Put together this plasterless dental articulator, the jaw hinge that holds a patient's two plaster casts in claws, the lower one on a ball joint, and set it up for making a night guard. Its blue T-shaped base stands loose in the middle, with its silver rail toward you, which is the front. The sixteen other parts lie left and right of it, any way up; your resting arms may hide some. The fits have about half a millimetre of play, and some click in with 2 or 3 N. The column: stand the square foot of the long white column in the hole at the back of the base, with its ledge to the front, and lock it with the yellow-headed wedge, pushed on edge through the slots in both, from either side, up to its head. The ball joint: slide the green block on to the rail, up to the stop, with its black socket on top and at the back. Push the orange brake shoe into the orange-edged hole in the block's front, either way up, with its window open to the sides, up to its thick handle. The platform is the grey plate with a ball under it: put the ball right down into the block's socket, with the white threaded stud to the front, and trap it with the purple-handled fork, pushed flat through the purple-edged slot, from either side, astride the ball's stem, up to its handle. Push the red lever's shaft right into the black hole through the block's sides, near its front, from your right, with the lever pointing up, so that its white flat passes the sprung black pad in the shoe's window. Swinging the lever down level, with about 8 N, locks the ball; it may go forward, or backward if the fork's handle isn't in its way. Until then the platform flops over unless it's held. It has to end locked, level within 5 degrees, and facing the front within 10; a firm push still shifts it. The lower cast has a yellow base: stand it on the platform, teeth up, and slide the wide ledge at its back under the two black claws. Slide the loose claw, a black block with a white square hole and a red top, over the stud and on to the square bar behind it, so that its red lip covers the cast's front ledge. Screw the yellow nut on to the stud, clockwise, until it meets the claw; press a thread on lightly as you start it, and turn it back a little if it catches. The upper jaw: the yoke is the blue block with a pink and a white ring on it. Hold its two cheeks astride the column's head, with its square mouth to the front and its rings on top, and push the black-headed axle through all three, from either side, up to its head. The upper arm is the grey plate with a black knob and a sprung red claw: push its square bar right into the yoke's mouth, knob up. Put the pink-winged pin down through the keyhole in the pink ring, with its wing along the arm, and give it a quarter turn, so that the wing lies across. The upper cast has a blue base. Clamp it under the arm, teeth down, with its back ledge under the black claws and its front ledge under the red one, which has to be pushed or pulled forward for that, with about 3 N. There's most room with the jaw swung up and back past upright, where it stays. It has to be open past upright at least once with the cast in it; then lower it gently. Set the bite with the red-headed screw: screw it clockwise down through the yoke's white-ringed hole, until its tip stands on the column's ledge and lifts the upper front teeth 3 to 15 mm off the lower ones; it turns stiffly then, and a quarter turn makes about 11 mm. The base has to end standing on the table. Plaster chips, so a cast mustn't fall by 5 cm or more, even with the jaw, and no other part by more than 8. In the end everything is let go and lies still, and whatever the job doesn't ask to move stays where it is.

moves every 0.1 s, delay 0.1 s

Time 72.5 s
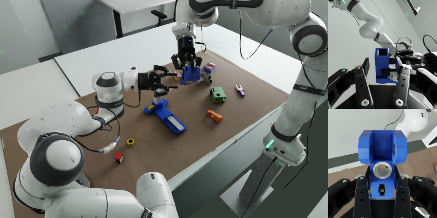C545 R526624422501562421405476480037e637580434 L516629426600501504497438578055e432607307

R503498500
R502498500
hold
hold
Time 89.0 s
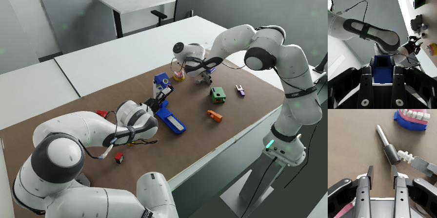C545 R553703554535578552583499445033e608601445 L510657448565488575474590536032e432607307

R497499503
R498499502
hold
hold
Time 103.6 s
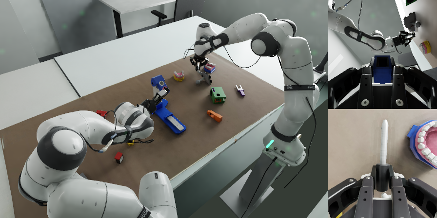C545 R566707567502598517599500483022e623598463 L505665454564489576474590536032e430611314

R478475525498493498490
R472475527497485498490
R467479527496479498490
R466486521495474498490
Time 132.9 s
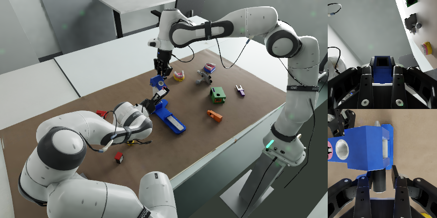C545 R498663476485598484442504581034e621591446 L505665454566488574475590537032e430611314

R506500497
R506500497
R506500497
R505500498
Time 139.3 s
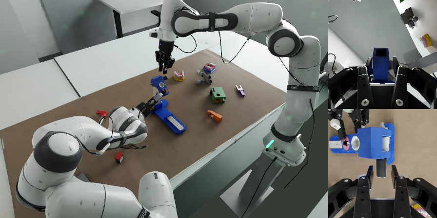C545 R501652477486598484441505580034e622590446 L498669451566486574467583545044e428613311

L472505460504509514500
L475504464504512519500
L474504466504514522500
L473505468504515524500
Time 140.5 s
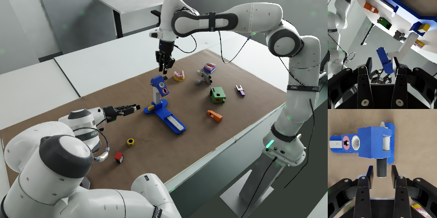C545 R501652477486598484441505580034e622590446 L467670429585515550450552570044e439600297

L468506473505513512500
L465506473506514512500
L464506472507515513500
L467507473507515512500
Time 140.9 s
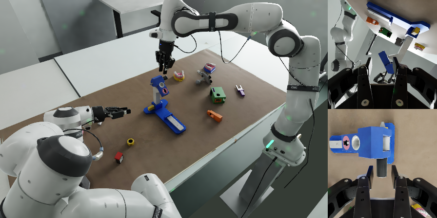C545 R501652477486598484441505580034e622590446 L457670423588524541452543577044e438600297

L465507473508516512500
L463508472508517511500
L466509474508517510500
L464509474508518509500
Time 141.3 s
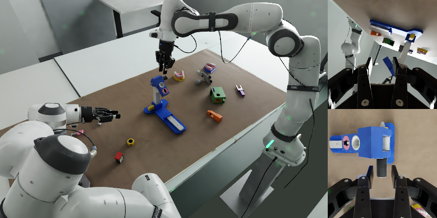C545 R501652477486598484441505580034e622590446 L446671416589534531458533584044e438601298

L463510473509519508500
L465510474509518506500
L463511473509518505500
L461513472509519505500
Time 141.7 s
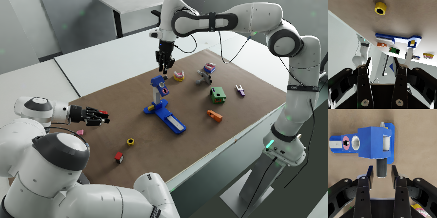C545 R501652477486598484441505580034e622590446 L435671409588544520467524591044e435603301

L464514473509518504500
L463515473509520504500
L462516471508521504500
L466516474507519503500
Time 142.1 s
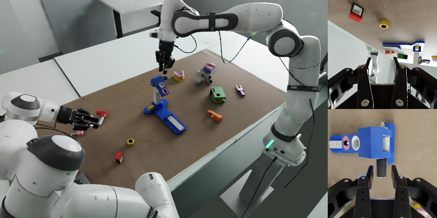C545 R501652477486598484441505580034e622590446 L424672402585551509480516597044e432607303

L465517473507520503500
L464519471507522503500
L469518473506520502500
L468520472506521501500
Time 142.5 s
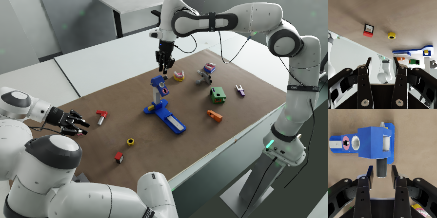C545 R501652477486598484441505580034e622590446 L414674395582558497496510599044e428612306

L466522469507523502500
L472521474505519500500
L472522472505521500500
L471525468505524500500
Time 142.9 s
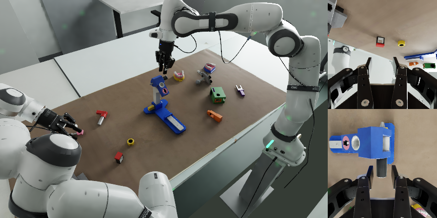C545 R501652477486598484441505580034e622590446 L406676389577562487511506599044e427616310

L470528464505527501500
L471530463505528500500
L476531463504529499500
L481532462503530499500
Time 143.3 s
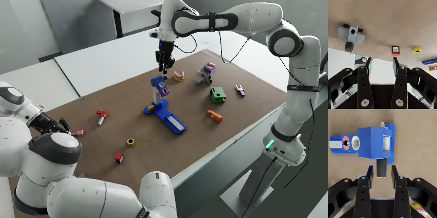C545 R501652477486598484441505580034e622590446 L396681380568568472536502593044e425619314

L487534462502530498500
L494535462501530497500
L500529469500523497500
L504528472500519497500
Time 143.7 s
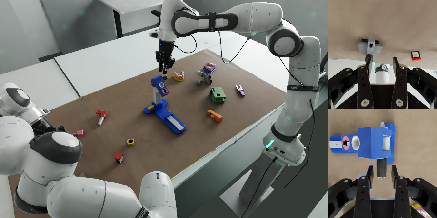C545 R501652477486598484441505580034e622590446 L391688373557571458558501581044e425619314

L505526472500515497500
L505524471500514497500
L505522471499512497500
L504518474499511497500
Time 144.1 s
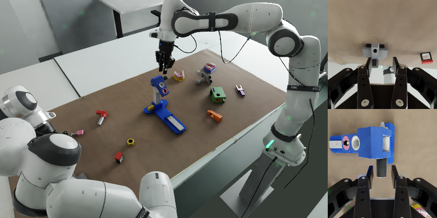C545 R501652477486598484441505580034e622590446 L392693369552571453567500575044e425619313

L504516476499509498500
L505515478499508498500
L505515478499507498500
L506516478499507497500
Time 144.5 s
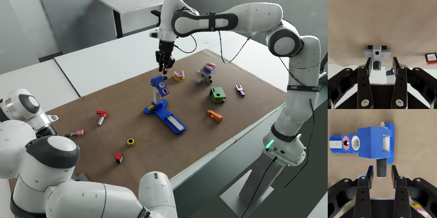C545 R501652477486598484441505580034e622590446 L392695367551571452569500573044e425618311

L505516478499506497500
L504514480499506497500
L503512482499506498500
L502510483499506498500
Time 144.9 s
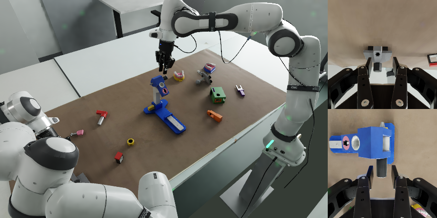C545 R501652477486598484441505580034e622590446 L394697366551571452569500573044e425617309

L502509484499506498500
L502508484499506498500
L502508484499506498500
L502508487499505498500
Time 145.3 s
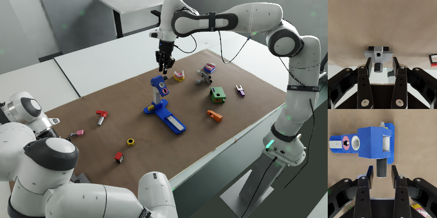C545 R501652477486598484441505580034e622590446 L394698364550571450570500571044e425617308

L501505491500503498500
L500503496
hold
hold
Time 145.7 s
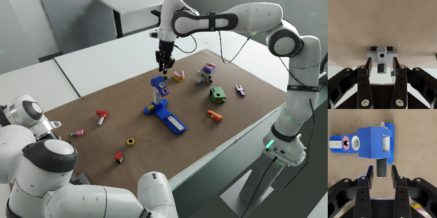C545 R501652477486598484441505580034e622590446 L394700361550570449572499569044e425617307

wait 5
L503505497
L507510493
L507510493
L509512490
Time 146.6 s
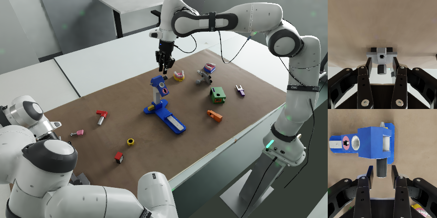C545 R501652477486598484441505580034e622590446 L395701361550570449573498569044e425617306

L509512488
L509511488
L508508490
L508507491
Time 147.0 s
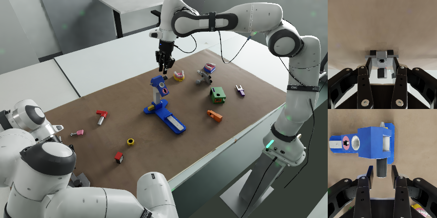C545 R501652477486598484441505580034e622590446 L396704359550570449573498568044e425616304

L507506492
L507505494
L507505494
L507506493
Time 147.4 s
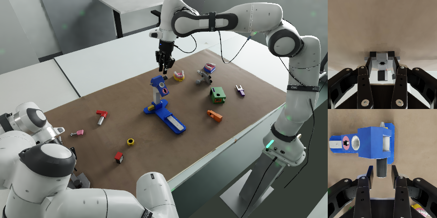C545 R501652477486598484441505580034e622590446 L398706357550570449573498568044e426616303

L506505494
L505504495
L504502496
L504501498
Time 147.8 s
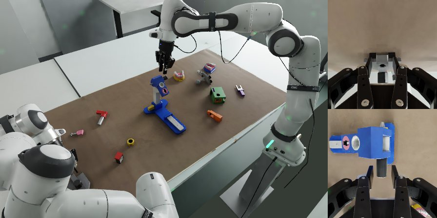C545 R501652477486598484441505580034e622590446 L399707356550570448573497568044e426616302

L503500498
L502499500
L502499500
hold
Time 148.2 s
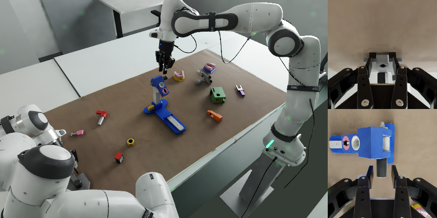C545 R501652477486598484441505580034e622590446 L399708356550570448573498568044e426615301

hold
hold
hold
hold
L500500501500500500460
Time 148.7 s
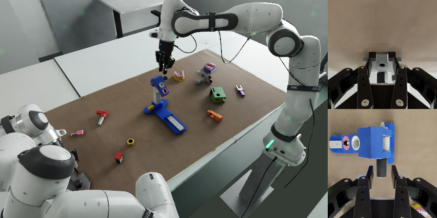C545 R501652477486598484441505580034e622590446 L399707356550570448573499569044e426615301

L500500501500500500460
L500500501500500500460
L500500501500500500473
L500500501500500500479
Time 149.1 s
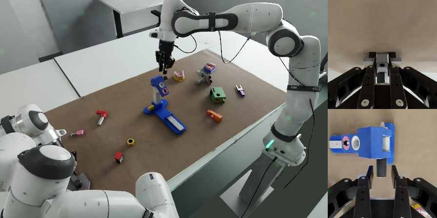C545 R501652477486598484441505580034e622590446 L399707356550570449573499569021e426615301

L500500501500500500479
L500500501500500500479
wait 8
R504487501496503500500 L500495501
R509474501493505501500 L500490500
R517463498487509502500 L500478500
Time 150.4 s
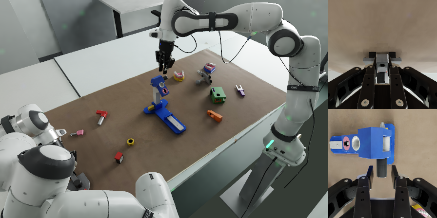C545 R501652477485597482441506581034e623590446 L400707356549570449573499569021e426615301

R525457495483513502500 L500466499
R532457490481514502500 L506451501500499499490
R538460485480515501500 L513440504502498499490
R539469481481513499500 L520440509503497499490
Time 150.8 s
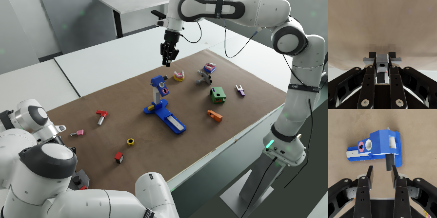C545 R506640476478592467450518585034e628587446 L400700358548571449573499568021e428612301

R539477479483511498500 L525444511503497499490
R537481479485510498500 L529451511503498499490
R527489483490507498500 L524467505
R528489482490507497500 L527471505501498498490
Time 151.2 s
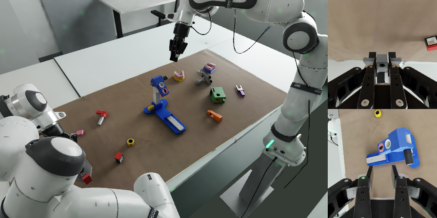C545 R515632471473585454459533585034e636582442 L406685363548574453572497569021e434605300

R529488479488508497500 L529471507502497497490
R532486477486508497500 L533467511502497497490
R528489483489506498500 L525473507502498498490
R529488482489506498500 L526472508501498499490
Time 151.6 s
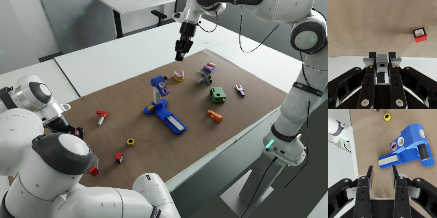C545 R521628466470579446465543583034e641579438 L413678368549575456571495570021e438600300

R530488479488507498500 L529471509502498499490
R533486476486508497500 L533467513502497498490
R527489481489506497500 L526474508502498499490
R528490479489506497500 L526474509
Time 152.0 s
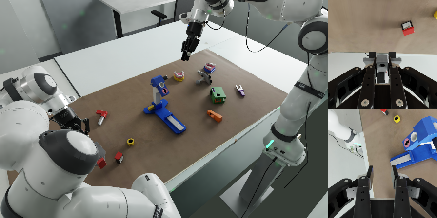C545 R528625462467572439470553579034e646577434 L421670372549577458571493570021e442597300

R527490476487506497500 L528473511502498499490
R529489473485506497500 L532470515502497498490
R524491479489505497500 L525475511502497498490
R524492479489505497500 L525475511502497499490
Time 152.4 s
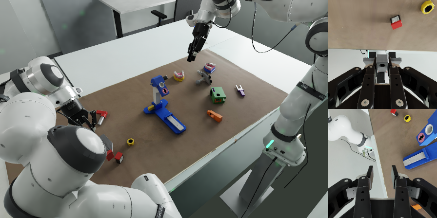C545 R534623456465565432475563573034e651576429 L429663377549578460570492571021e445594300

R523491476487505497500 L527474513502497499490
R525491472485505496500 L532471516503497499490
R521493478488504497500 L525477512502498499490
R519493478488504496500 L525476513502498499490
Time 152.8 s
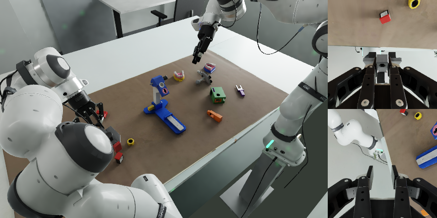C545 R539621450463557427480572566034e655575425 L437657382549579462570491571021e449591301

R518493476486505496500 L527475515502498499490
R518493472484505496500 L532472519503497498490
R515494478488504497500 L524476515503497499490
R513496478488503496500 L524475516503497499490
